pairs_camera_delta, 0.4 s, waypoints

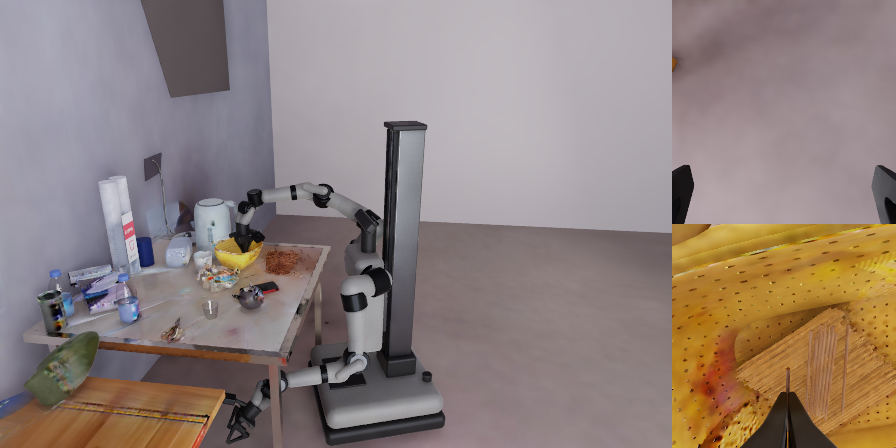R -385 119 1949, 0 94 34, -60 27 -75, 1. L -367 724 1605, -69 72 -4, -18 -12 98, 89. Base. Camera 825, 0 -94 -34

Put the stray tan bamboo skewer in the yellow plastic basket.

R: rotation rx=-0.2 ry=-0.2 rz=+0.1 grip=+35 | L: grip=-1 | base forward=+0 left=+0 turn_left=+0.1
